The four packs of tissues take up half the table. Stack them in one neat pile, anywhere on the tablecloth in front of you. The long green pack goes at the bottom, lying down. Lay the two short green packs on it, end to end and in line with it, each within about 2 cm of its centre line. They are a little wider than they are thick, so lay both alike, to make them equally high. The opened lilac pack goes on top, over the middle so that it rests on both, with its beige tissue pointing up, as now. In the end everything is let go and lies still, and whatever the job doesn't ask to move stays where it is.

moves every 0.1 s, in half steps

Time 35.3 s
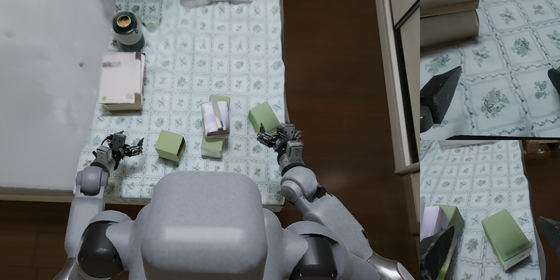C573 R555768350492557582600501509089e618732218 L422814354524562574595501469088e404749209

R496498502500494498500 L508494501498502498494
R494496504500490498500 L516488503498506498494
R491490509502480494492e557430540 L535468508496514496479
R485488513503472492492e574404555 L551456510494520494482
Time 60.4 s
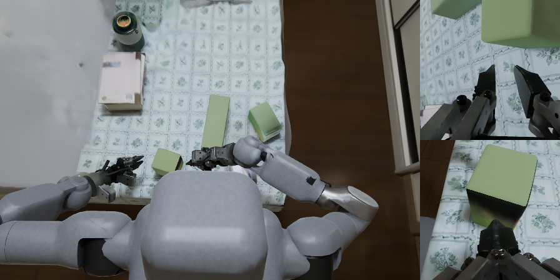C573 R475806321430571504493488599000e605746269 L435804326552566555479572434021e357679250

R474552498 L513560517
R472548492 L515560517
R476534496 L513554515500502500500
R478520500 L514536507
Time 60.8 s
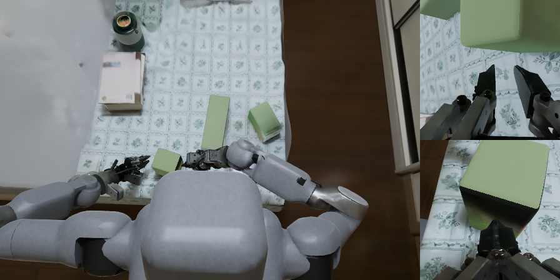C573 R470813320430571504494488599000e600750269 L439814328553565554479572434021e358691252

R480516501 L514522505
R480510505 L518514501
R481508507 L520510499
R481506507 L518506499
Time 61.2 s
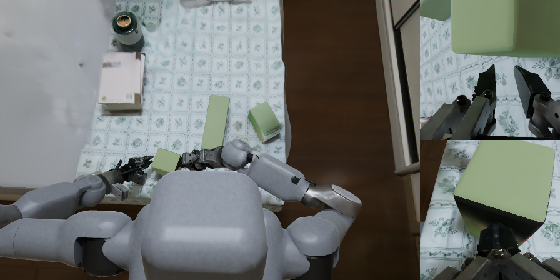C573 R466815321430571503493489599000e596752271 L441817329552565555478572434021e358695253

R484506505 L522504498
R488502503 L520502495
R492500501 L521498493
R494492502 L521490493
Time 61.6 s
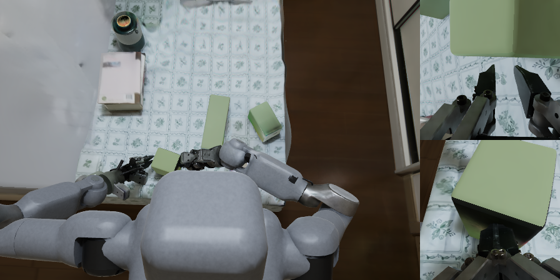C573 R465816321430571503494489599000e595752272 L441818329551566555478572434021e358696253

R494484502 L519484493
R494468502 L519468493
R494454502 L520456495
R494458506 L520458499
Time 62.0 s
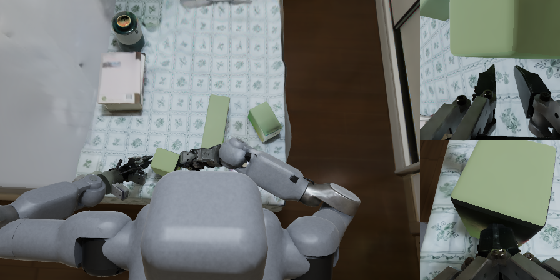C573 R465812321431572503494490599000e596752272 L441813328551567555478571434021e358692253

R494466506 L520468499
R494478504 L520480499
R494486504 L520488499
R494488504 L520492499
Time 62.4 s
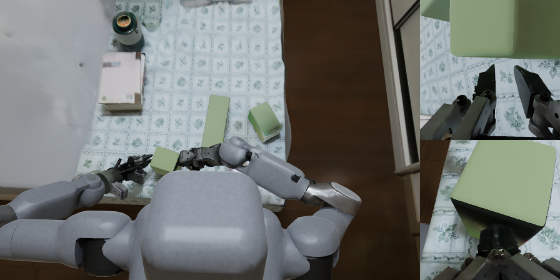C573 R465810321430572503494489599000e596751273 L441811329551566555478572434021e358690252

R494490504 L518492497
R494490504 L520492497
R494492504 L520492497
R496492504 L520492497
R496492502 L518492497
R496492502 L518492497
R496492502 L518492497
R494494502 L518492497
R494494502 L518494497
R494494502 L518494497
R494494502 L518494497
R494494502 L516494497
R494494502 L516494497
R494494502 L518494497
R499486508 L522486502496502498500
R503480512 L526480506
R516462527 L539458521492500499500
